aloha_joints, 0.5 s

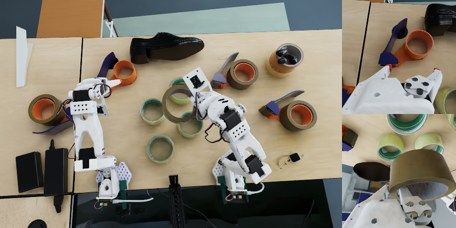R joints -37 -26 -10 80 90, 187 -63 186, 58 33 -74, -52 86 -3, 8. L joints -5 -4 -10 69 -86, 269 205 134, 57 5 -82, 7 -100 -1, 67. Camera 6 14 696, 26 -3 -96, -5 -100 2
[-0.093, -0.078, -0.174, 1.202, -1.500, 0.58, -0.643, -0.450, -0.176, 1.405, 1.579, 0.07]

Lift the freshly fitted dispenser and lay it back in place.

[-0.180, -0.006, -0.134, 1.191, -1.479, 0.59, -0.615, -0.411, -0.232, 1.469, 1.560, 0.00]
